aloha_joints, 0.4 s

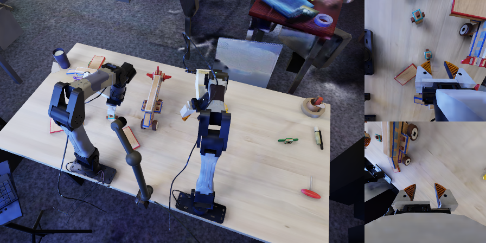R joints 10 113 99 -82 -27 -28, 330 -105 124, -17 41 -90, 57 -70 -43, 71. L joints -6 96 72 -66 -20 -109, 302 274 96, 4 34 -94, 98 19 11, 56. Camera -246 -248 1037, 51 17 -85, 32 -95 0
[-0.113, 1.677, 1.264, -1.159, -0.347, -1.902, 0.58, 0.182, 1.972, 1.734, -1.424, -0.466, -0.497, 0.74]

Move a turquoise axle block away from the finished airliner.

[-0.084, 1.744, 1.221, -1.171, -0.316, -1.964, 0.59, 0.182, 1.972, 1.734, -1.424, -0.466, -0.497, 0.75]
